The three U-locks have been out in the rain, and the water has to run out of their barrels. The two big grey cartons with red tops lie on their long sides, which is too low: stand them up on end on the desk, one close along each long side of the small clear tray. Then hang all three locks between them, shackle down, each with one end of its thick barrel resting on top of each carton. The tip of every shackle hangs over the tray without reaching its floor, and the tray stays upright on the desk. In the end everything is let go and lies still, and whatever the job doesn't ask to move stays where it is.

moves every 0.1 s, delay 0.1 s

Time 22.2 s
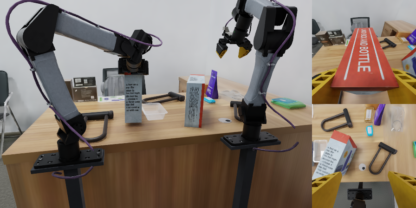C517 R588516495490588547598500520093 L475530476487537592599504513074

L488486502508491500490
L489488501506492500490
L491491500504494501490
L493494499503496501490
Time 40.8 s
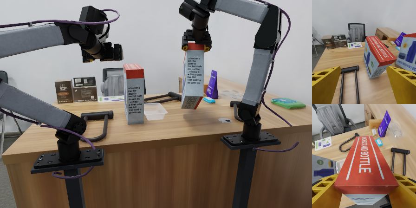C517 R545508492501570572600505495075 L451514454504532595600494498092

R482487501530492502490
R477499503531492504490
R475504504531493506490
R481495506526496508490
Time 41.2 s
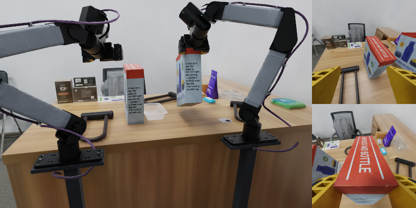C517 R539513489492554584600500510075 L451514454504532595600494498092

R483493507524498510490
R487492507523499511490
R490496503521499511490
R492496502518499510490
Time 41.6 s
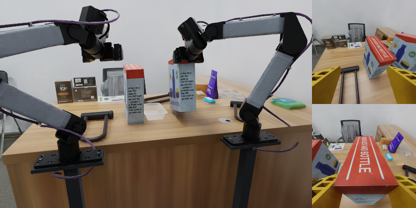C517 R533522489484541590598498518075 L451514454504532595600494498092

R495487503515501510490
R496482503515501511490
R498485501513501510490
R499488500512501509490
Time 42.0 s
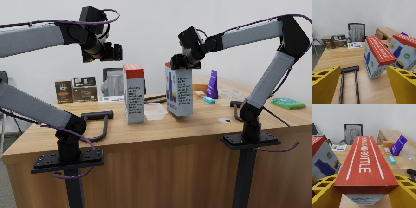C517 R530526489481534592598497521075 L451514454504532595600494498092

R500488500510501509490
R501486501510501510490
R501487501510501509490
R501489500509501509490
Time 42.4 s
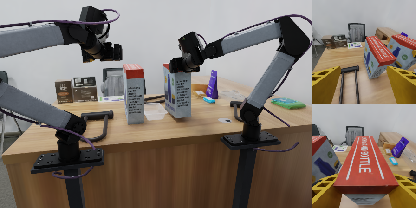C517 R529529489480529593597496523075 L451514454504532595600494498092

R501489499509501508490
R501487499507501508490
R502486500506501508490
R502485500506501508490
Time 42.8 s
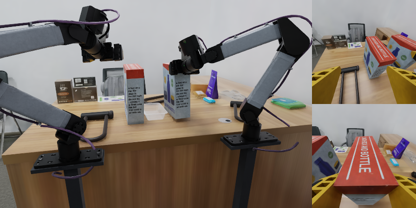C517 R528530489479526594597496523075 L451514454504532595600494498092

R502485500506501508490
R503485500505501508490
R503485500505501508490
R503485500505501508490
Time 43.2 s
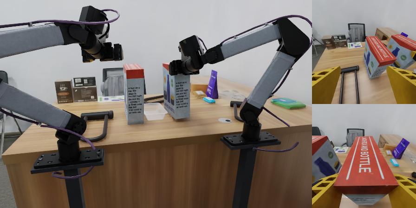C517 R528530489478526594597496523075 L451514454504532595600494498092

R502485500504501507490
R500488501503501506490
R498492501502500504490
R498496500
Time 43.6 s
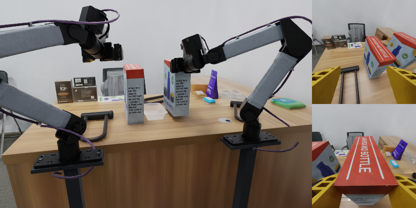C517 R529527489479521595598501522075 L451514454504532595600494498092

R498498500
hold
hold
hold
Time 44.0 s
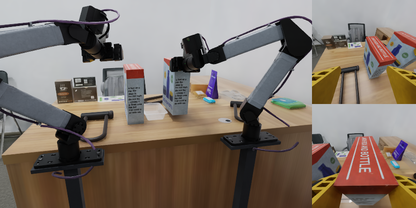C517 R529526489478520596598502522075 L451514454504532595600494498092

R495507499
R492511498500499500490
R490514498
R492514499
R494516501
R495516502
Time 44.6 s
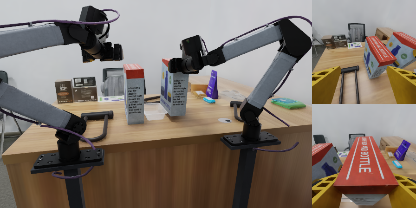C517 R527527488476519595597503524075 L451514454504532595600494498092

R495517502
R495517501
R496517501
R497517501
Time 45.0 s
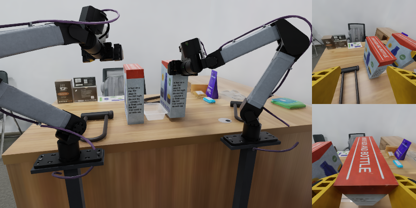C517 R526530488476519595597503523075 L451514454504532595600494498092

R497515501
R497513501
R497511501
R498509502
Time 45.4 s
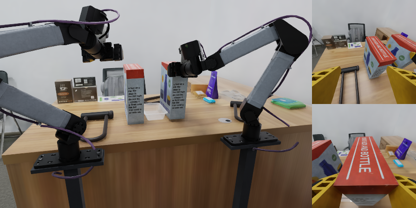C517 R526531488476518595597503523075 L451514454504532595600494498092

R498510502
R498510501
R500507501
R500503500
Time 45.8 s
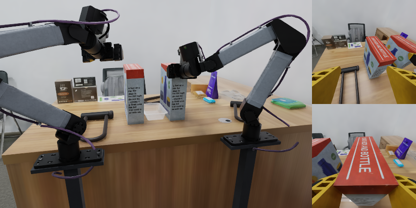C517 R526533488477519595597502523075 L451514454504532595600494498092

R501502500
R501502500
R501502500
R501502500
R500503500
R500502500
R500502500
R500502500
R500503500
R500502500500500499519
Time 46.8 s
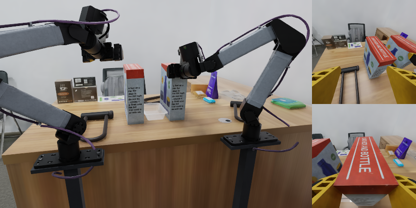C517 R526533488478519596597502522075 L451514454504532595600494498092

R500502500500500499519
R500504500500500499514
R500509499498499496500
R500511498497498494500
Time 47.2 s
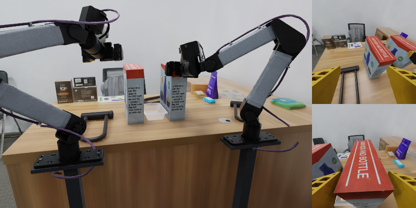C517 R526530488478516596598507521092 L451514454504532595600494498092

R500512498497498494500
R500512498497498494500
R499510498498498495500
R499508499498498496500
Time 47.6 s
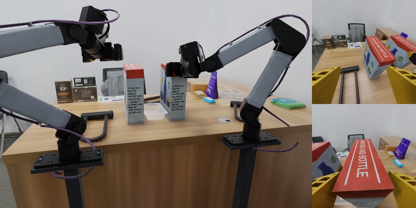C517 R526532488479517596598504521092 L451514454504532595600494498092

R498506499499498498500
R498505499
R499503499
hold
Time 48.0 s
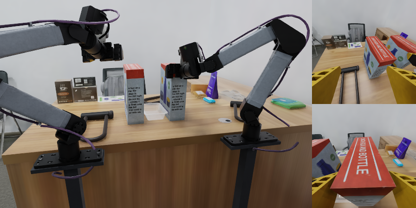C517 R526533488478519596598502522092 L451514454504532595600494498092

hold
hold
hold
R500492498 L500507504494504504464
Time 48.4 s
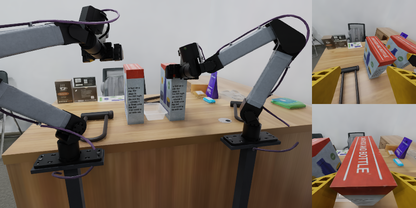C517 R526534488478519596597502522092 L451514454504532595600494498092

R501485496 L499514509489508509464
R502479494 L498519511485511513481
R503470493 L502530512480515516500
R504462493501502503500 L505537511477518517500
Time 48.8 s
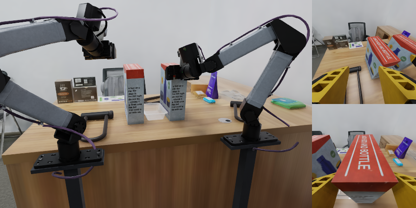C517 R526534487477521595597499524092 L448513457504536593600499496057

R505461493502502504500 L503538509477520517500
R508461492501503503500 L502536508477521516500
R510460491501504502500 L501535507478521515500
R522457495501506502500 L501533506479521513500
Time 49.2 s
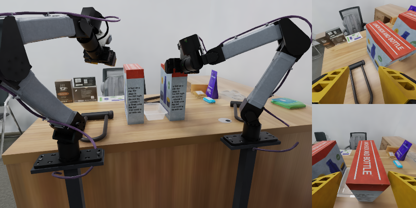C517 R525526484475521594597500526092 L446521463508555583598512482057

R535457499500508502500 L501532504481520511500
R543462502500509501500 L500529501483518509500
R549470506499510500500 L500525501484517508500
R553480510498511498500 L498526502484516508500
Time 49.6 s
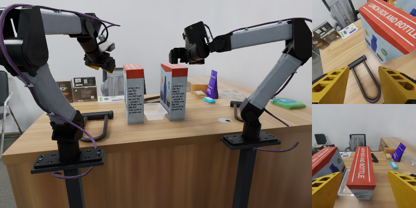C517 R531516483476521595597502524092 L445529468513569572592519466057

R555487512498511498500 L497527503484515507500
R540489507498507499500 L499523499486512505500
R538490506498506500500 L498523498486512505500
R539493506497506499500 L497523499486513505500
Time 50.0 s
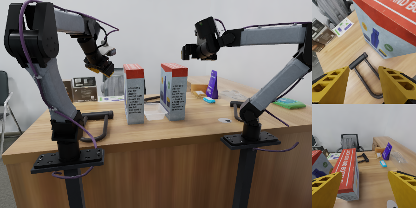C517 R546513486487523596599500513092 L443533471515577563586521454057

R547494508497507499500 L494526502485513506500
R536493504498505499500 L497525498486511504500
R535495502498504498500 L497525497486511504500
R536499503497504497500 L496524497485512504500
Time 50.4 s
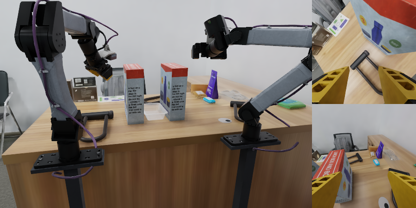C517 R558513489495526596600500505092 L441538475516582555580522445057

R545500505496506497500 L493527501484513505500
R534499502497504498500 L496525497485511503500
R532501499497503497500 L496526495484512503500
R533503499496504496500 L496526495484512503500
